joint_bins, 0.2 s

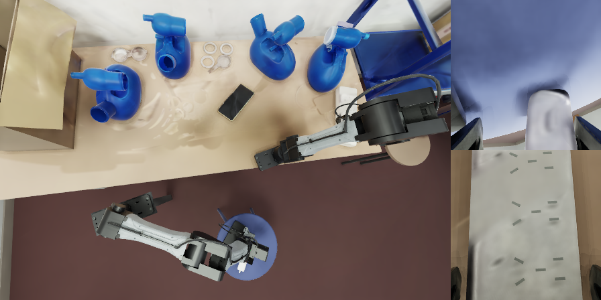R joints -102 104 55 -31 -35 -70, 27 -650 34, 53 -26 -81, -48 -88 -3, 97. L joints -130 180 122 -16 30 -89, -400 -40 -258, -54 14 -83, -63 -72 29, 66. Camera -12 -6 728, 14 -15 -98, -35 -93 9

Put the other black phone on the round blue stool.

145 94 115 122 142 162 254 138 101 99 114 122 152 171
